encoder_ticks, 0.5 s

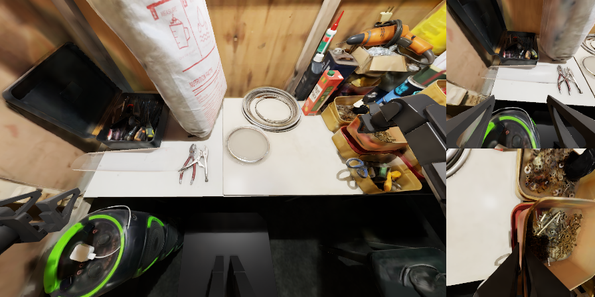R joints -24 51 11 -70 -38 13 79, 554 -549 140, 21 -20 -96, 7 -97 22, 8. L joints -46 -16 57 131 54 -21 -50, 283 424 249, 83 5 -55, 6 -100 0, 88. Torso joints 20. Base. Camera 218 28 576, 50 -1 -87, -1 -100 0
1779,2625,2171,1248,1616,2197,2942,8,1524,1861,2695,3541,2658,1807,1478,88,20,0,0,2048

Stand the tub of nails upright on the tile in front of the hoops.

1773,2639,2168,1238,1616,2198,2941,0,1524,1861,2695,3541,2658,1807,1478,88,20,0,0,2048
